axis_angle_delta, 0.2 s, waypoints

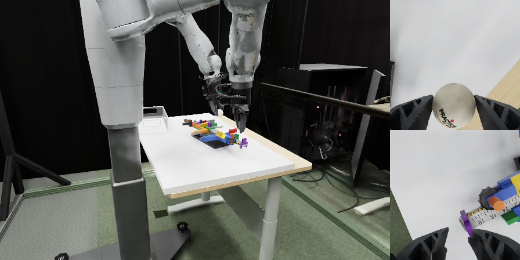R 398 -111 131, 7 6 -100, 25 97 8, 26. L 492 266 88, 13 -23 -96, 87 49 0, 39. Camera -75 -883 422, 33 89 -32, 94 -35 0

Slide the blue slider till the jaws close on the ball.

right position: -0.1 1.6 -0.2; rotation: 0.15 0.19 -0.97 19.0; gripper: 0.0
left position: -1.3 -1.4 4.5; rotation: 0.04 -0.02 -1.00 1.4; gripper: 3.6
